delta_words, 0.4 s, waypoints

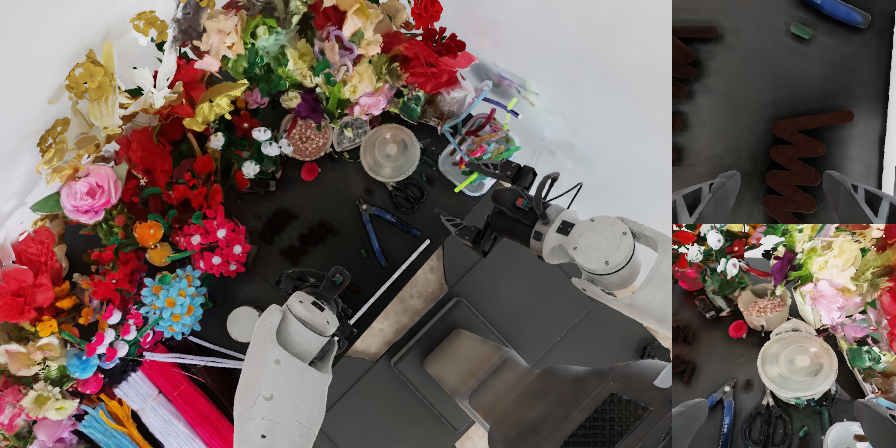R 185 1104 127, -70 59 41, 54 5 84, 82. L -22 1232 -31, 16 97 19, 79 0 -62, 47. Camera 1269, 0 100 7, 100 0 0

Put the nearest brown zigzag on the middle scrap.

L right 1 down 1 near 9 tipaway 0 close 1
